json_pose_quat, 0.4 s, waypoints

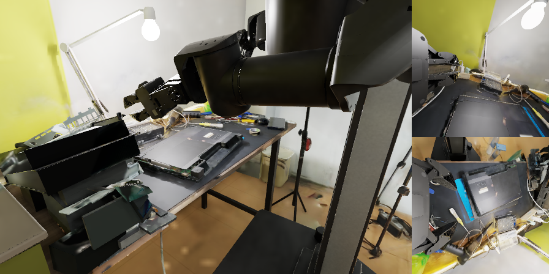R 330 -115 143, 21 37 -91, 95 -28 10, 92. L 362 318 191, 92 -14 -38, -40 -26 -88, 15. Camera -164 714 361, 53 -76 -37, -82 -57 0
{"right": {"position": [0.330, -0.115, 0.143], "rotation": [0.084, -0.775, -0.593, -0.199], "gripper": 0.092}, "left": {"position": [0.362, 0.318, 0.191], "rotation": [0.293, -0.635, 0.534, -0.475], "gripper": 0.015}}

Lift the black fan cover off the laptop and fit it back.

{"right": {"position": [0.314, -0.021, 0.103], "rotation": [0.078, -0.657, -0.747, -0.068]}, "left": {"position": [0.305, 0.308, 0.164], "rotation": [0.405, -0.462, 0.664, -0.425]}}
